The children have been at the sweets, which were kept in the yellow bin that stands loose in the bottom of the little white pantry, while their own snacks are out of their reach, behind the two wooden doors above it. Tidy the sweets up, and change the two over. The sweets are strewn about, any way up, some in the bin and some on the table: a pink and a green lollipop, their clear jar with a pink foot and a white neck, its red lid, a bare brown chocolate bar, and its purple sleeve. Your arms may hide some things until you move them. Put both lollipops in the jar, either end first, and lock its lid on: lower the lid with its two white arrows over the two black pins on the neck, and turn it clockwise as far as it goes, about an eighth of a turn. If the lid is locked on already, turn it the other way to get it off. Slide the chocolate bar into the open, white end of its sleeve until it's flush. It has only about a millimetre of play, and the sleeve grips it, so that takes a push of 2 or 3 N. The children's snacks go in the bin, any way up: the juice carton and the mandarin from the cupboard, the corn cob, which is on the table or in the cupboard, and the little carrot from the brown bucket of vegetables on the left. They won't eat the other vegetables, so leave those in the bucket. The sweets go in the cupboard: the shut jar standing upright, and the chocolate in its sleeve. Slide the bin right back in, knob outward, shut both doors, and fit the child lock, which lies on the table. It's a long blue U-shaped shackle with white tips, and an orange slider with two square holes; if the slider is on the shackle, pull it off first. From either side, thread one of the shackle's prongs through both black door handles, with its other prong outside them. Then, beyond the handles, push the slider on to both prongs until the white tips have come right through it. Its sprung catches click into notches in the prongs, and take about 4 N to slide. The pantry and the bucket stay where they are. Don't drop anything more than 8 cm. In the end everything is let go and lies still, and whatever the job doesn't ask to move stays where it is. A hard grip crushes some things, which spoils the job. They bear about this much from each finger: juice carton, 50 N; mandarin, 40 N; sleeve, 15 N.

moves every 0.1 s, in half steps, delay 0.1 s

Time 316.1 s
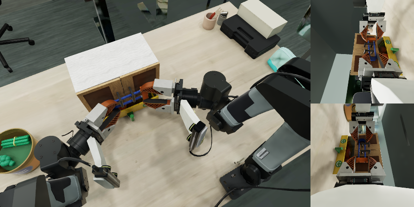C562 R492625325402508515493401508054 L472627313554504584504600492036

hold
R499504498
R499504498
R499504498
R499504498
R499504498
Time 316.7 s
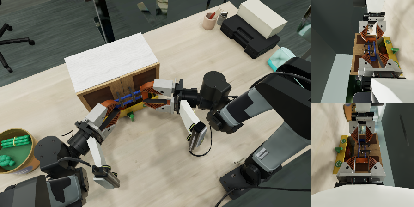C562 R492625325401508515493401508054 L472627313554504584504600492036

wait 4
R500504500500498500490
R497502499 L502500499
R494502496 L504500499500502500490
R491500493 L506500498
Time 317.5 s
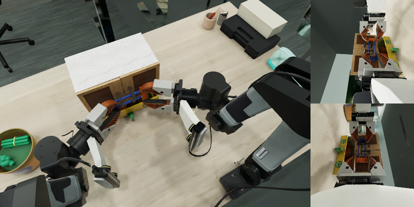C562 R491626324401507515494401508054 L472627313554504584504600492036

R488500491500496500490 L508498497500504500490
R485498488 L509500497
R483498487499494503490 L511498496500506500490
R482498485499494503490 L513498495500508500490
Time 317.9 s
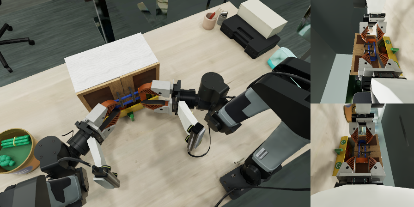C562 R489625323401507514494400508054 L472627313554504584504600492036

R484502485497494499490 L513498495500506500490
R484502487 L514498497500506500490
R487504488501496496490 L512496498501506502490
R490508489503496490490 L510496498
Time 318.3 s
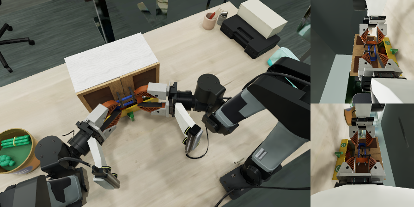C562 R487627322401508512493401510054 L472627313555505583505599491036

R490496491506494494490 L512492498503506501490
R492482490512494498490 L512486498507506502490
R495470493511496507490 L512486498505506502490
R497462492509498514490 L512490498504506501490
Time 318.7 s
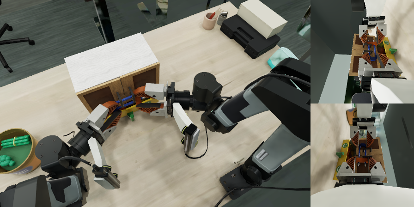C562 R486627321401511511490401509054 L473627313555505583504600491036

R500468494502498518490 L509492497502506499490
R499484492494498519490 L509504497497506499490
R501506491491498510490 L507512495495506498490
R499520492489498500490 L507512495495506498490
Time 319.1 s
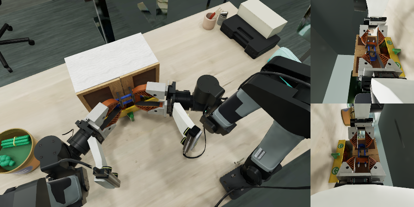C562 R486624321401501511500400508054 L473625313555503583503600494036

R499522492493498492490 L507512495495504498490
R499524492497496486490 L507512495495504498490
R499510492500498489490 L507506495
R500492494507498495490 L505498496
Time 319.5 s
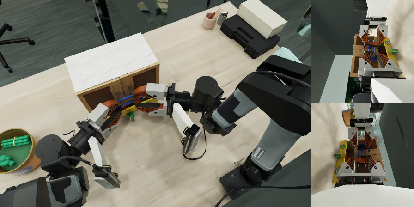C562 R486626321401506511495401511054 L473627313556506583504599490036

R500490494508498499490 L505494496
R498490494506498500490 L505494496
R499492496506498500490 L503496497
R499492496 L503496497
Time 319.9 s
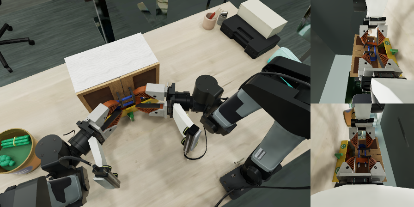C562 R486626321401506511495401510054 L473627313556505583504600491036

R498494494 L505498496
R499494496 L503498497
R499494496 L503498497
R499496496 L503500497
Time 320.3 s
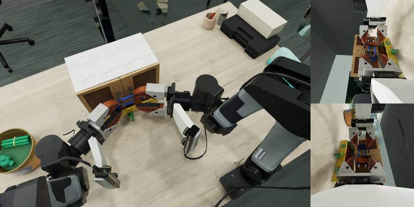C562 R486626321401507511494401509054 L473626313556505583504600492036

R499496496
R499496496
R499496496
R499498496
R499496496
R499498496
R499498496
R499498496
R499498496
R497498499 L502500499
R498498501 L500500500
R497500503500502500490 L499502503
R498502507 L498504505500498500490
R497506510500504500490 L496508508
R497508514 L495510510
